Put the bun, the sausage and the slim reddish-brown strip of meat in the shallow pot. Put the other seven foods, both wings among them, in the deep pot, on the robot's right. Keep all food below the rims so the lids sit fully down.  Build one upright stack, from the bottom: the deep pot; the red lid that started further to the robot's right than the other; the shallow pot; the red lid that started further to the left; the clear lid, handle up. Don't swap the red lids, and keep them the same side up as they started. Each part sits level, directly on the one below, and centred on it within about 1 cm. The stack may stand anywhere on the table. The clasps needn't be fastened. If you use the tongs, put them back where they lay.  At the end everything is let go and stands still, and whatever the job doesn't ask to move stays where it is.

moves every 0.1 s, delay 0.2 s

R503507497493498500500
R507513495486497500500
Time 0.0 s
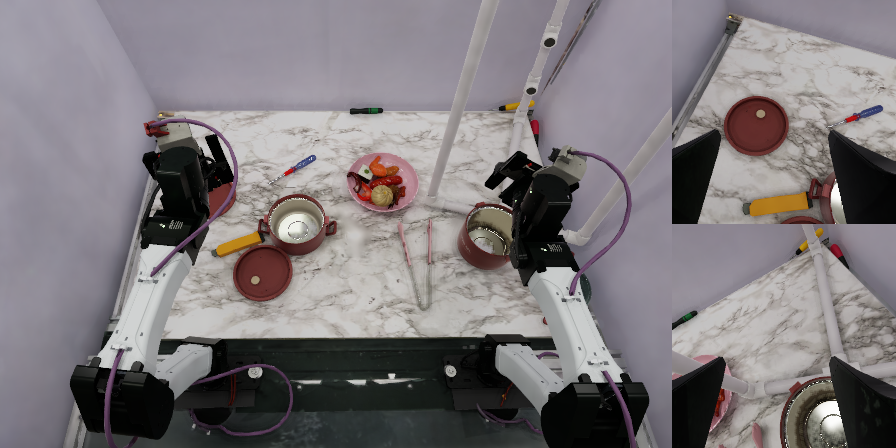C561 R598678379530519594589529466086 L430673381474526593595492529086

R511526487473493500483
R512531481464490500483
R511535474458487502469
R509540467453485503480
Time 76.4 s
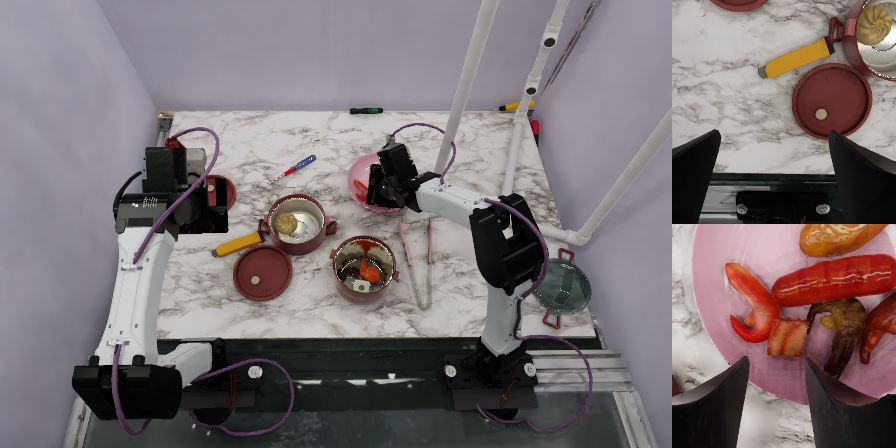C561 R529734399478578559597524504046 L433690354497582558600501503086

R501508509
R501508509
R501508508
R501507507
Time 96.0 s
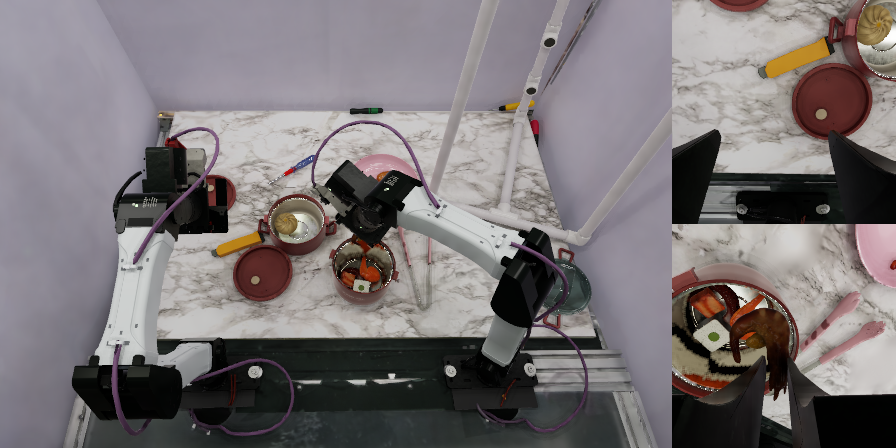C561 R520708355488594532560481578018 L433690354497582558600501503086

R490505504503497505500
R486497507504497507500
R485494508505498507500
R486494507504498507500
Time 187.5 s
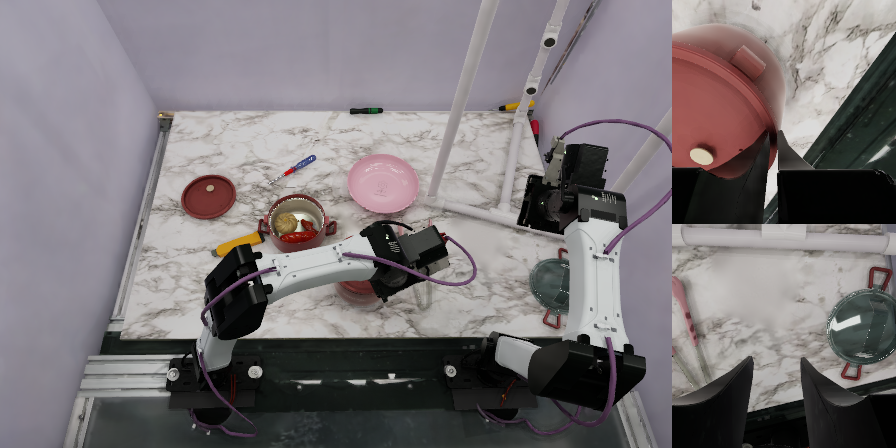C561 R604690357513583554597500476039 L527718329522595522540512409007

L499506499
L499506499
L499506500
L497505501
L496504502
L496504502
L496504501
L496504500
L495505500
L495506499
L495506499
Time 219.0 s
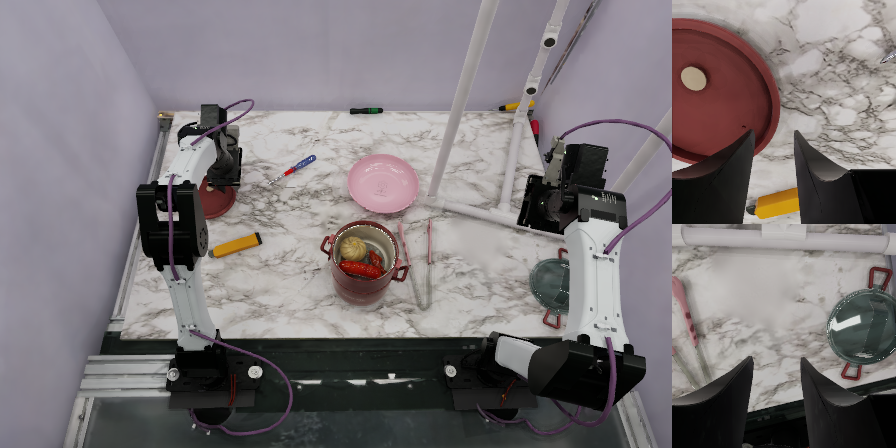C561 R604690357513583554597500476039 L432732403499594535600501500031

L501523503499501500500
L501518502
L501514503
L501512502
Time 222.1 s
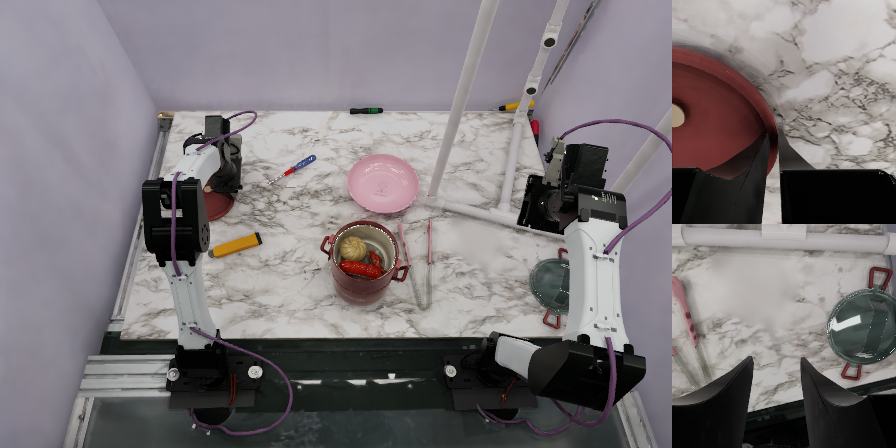C561 R604690357513583554597500476039 L432741405499594535600502499008

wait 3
L502487498499500499493
L504475497498501499493
L511460492498504499493
L518447490499507498493
L536437483503515498493
L552431476506523497493
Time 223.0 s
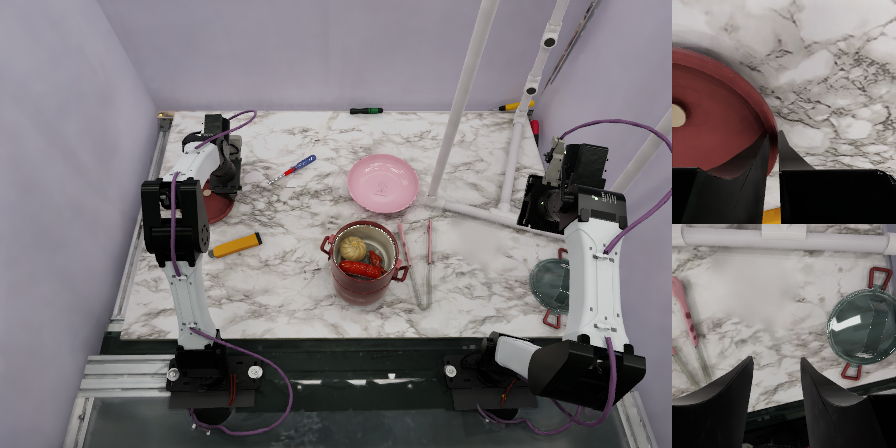C561 R604690357513583554597500476039 L433739401500596529600501498007

L564434467506528497493
L569443458505530497493
L567456452502530497493
L564464450500530498493
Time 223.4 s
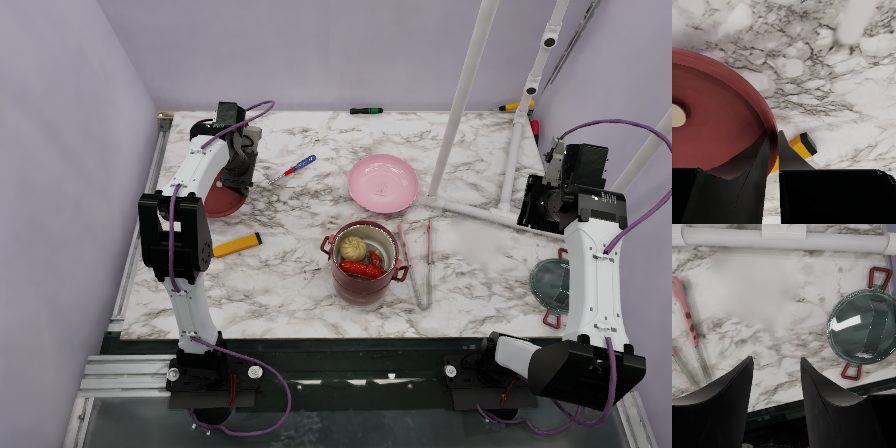C561 R604690357513583554597500476039 L448720393508594532598499478007

L562465450500530498493
L562464450501530498493
L562464448501530498493
L562463448501529497493
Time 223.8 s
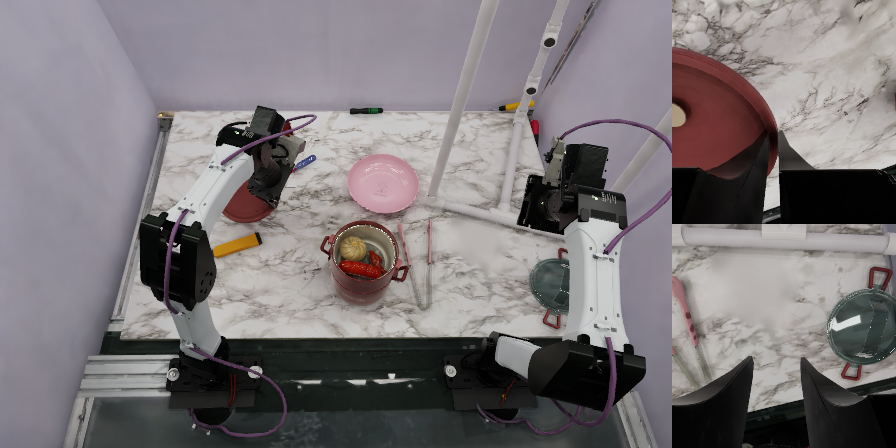C561 R604690357513583554597500476039 L468709377519594527586497450007

L563462449501529496493
L563460450502529495493
L563459450503528494493
L562461449503527494493
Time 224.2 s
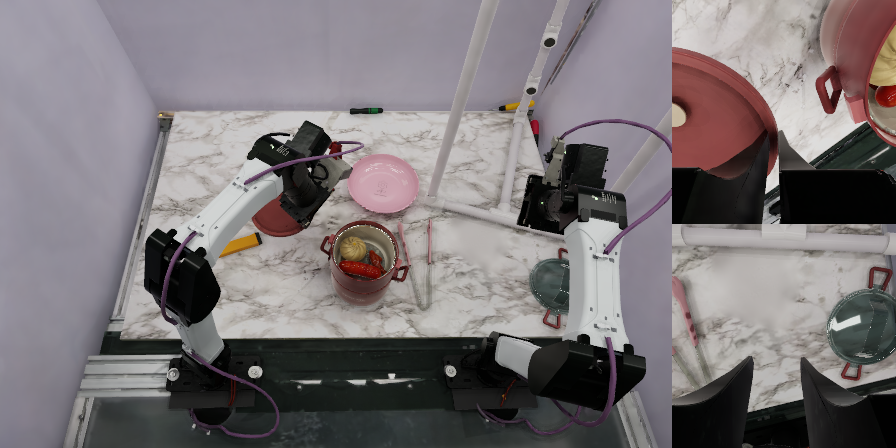C561 R604690357513583554597500476039 L485702361525595518569495428007

L558468456504523494493
L554477463504520494493
L541495475502513497493
L531507485500508498493
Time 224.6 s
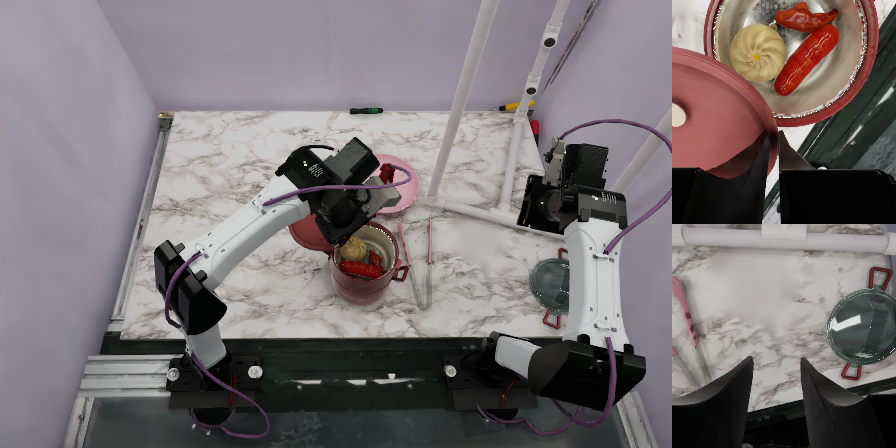C561 R604690357513583554597500476039 L506690342536593512543495410007

L521507495500503498493
L515504502
L514502505501499497493
L513502507501499497493
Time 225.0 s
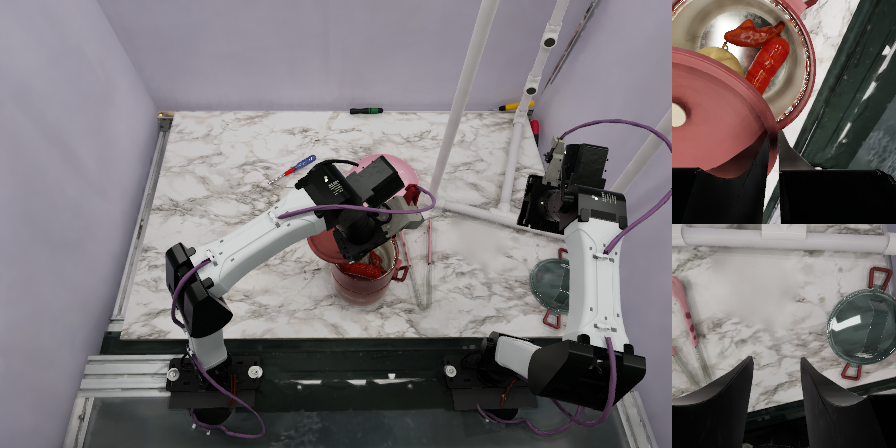C561 R604690357513583554597500476039 L513690335536593508533495406007

L513501507501499497493
L513501507501500497493
L512501506501500497493
L510498505502500497493
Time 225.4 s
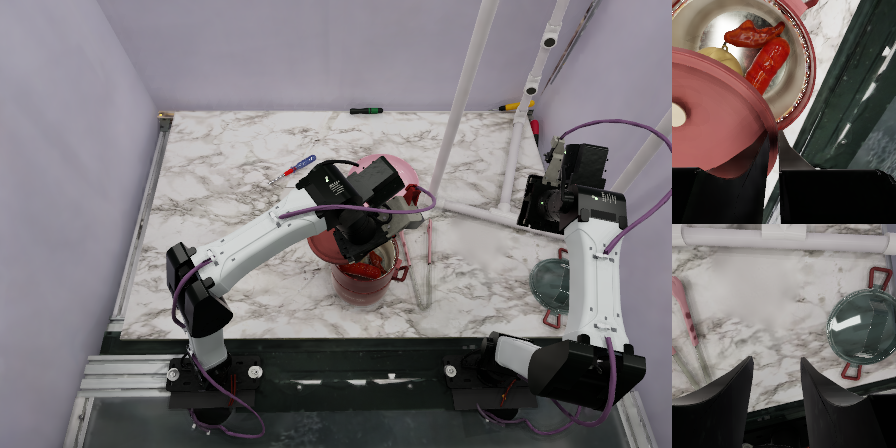C561 R604690357513583554597500476039 L513691335536593507533495406007

L507494503502500497493
L504493502502500497493
L503495501
L501498499
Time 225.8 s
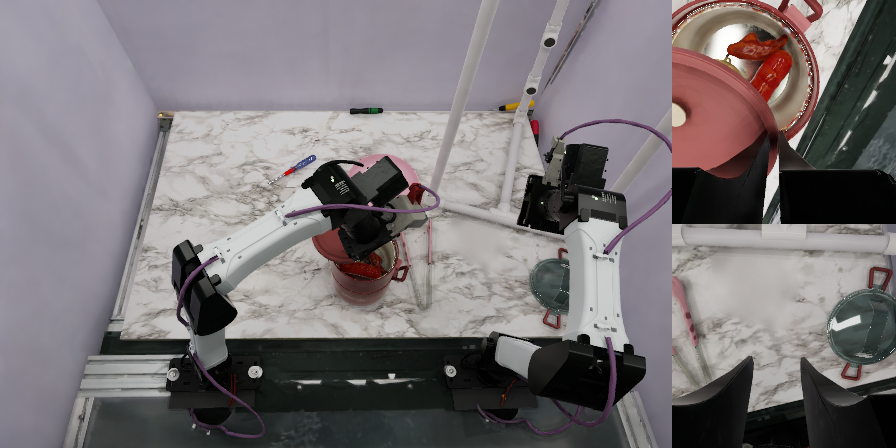C561 R604690357513583554597500476039 L516692337537592508534495406007

L499499498
L499499498
L499499499
hold
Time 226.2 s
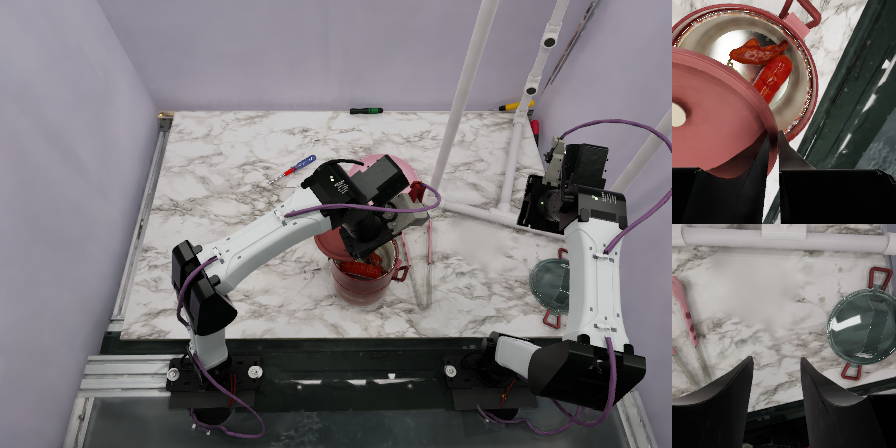C561 R604690357513583554597500476039 L516691337539592509534495406007

L498499500
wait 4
L504502494500500502493
L510505488499500503493
L515507484499500504493
L517509483499499506493
L516513487498498508493
L514514489498497509493
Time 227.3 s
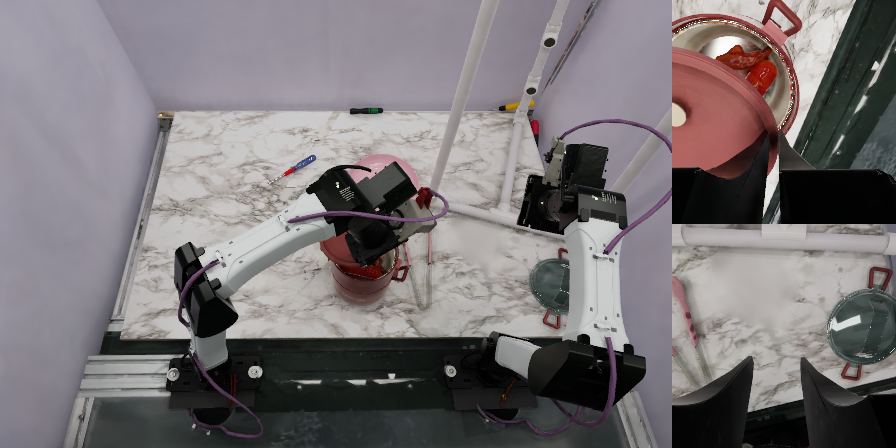C561 R604690357513583554597500476039 L520691333540591508531495405007

L511516493499498507493
L508516495499498506493
L501517498499498505493
L498519502499498505493
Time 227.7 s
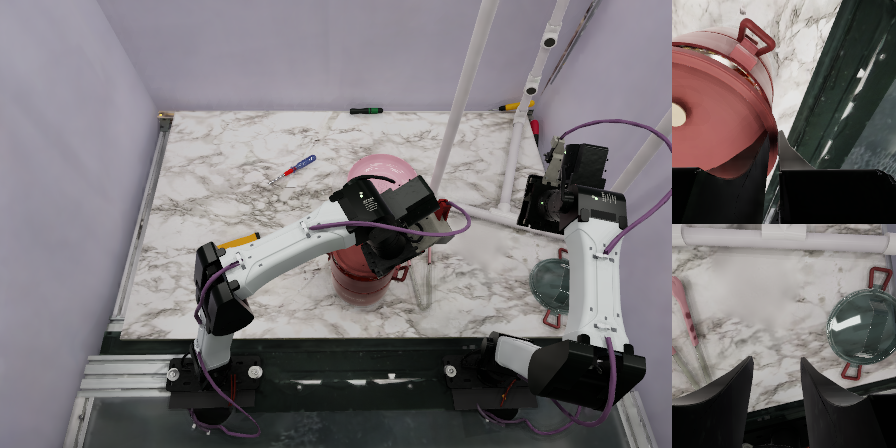C561 R604690357513583554597500476039 L526692329537593506531494405007

L497518503500498505493
L497517503500498505493
L498513503500499504493
L498511504500499504493
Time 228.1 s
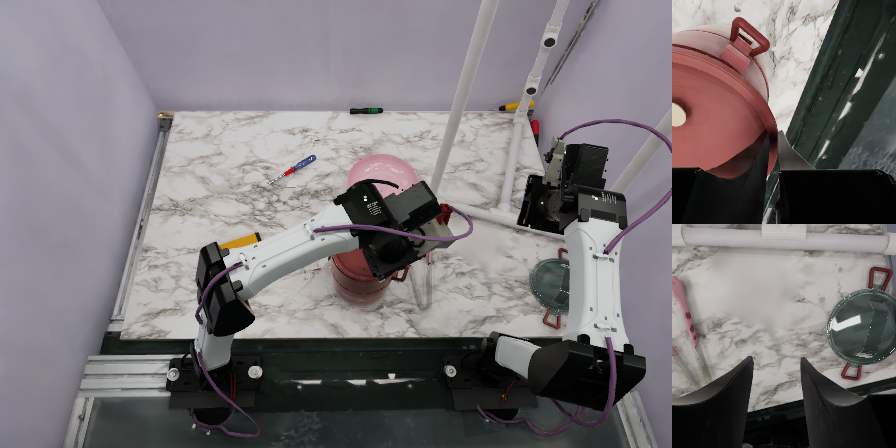C561 R604690357513583554597500476039 L526695328535593506532494405007

L498512503500499504493
L498511503500499504493
L498511503500499504493
L498510502500499503493
L499507502
